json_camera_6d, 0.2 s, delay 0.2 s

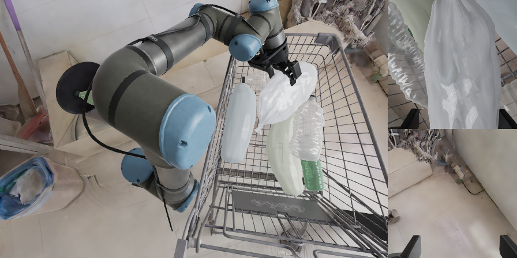R 852 -83 461, 21 -22 95, 97 18 -17, 88. L 327 -178 848, 43 57 70, -57 -43 70, 88. Camera 1360, -11 -26 -96
{"right": {"position": [0.852, -0.083, 0.461], "rotation": [0.128, -0.959, -0.252, 0.969, 0.175, -0.174], "gripper": 0.088}, "left": {"position": [0.327, -0.178, 0.848], "rotation": [-0.698, 0.703, -0.136, -0.571, -0.431, 0.699], "gripper": 0.088}}

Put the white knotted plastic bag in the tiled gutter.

{"right": {"position": [0.852, -0.083, 0.461], "rotation": [0.128, -0.959, -0.252, 0.969, 0.175, -0.174], "gripper": 0.088}, "left": {"position": [0.327, -0.179, 0.846], "rotation": [-0.697, 0.704, -0.135, -0.570, -0.430, 0.700], "gripper": 0.088}}
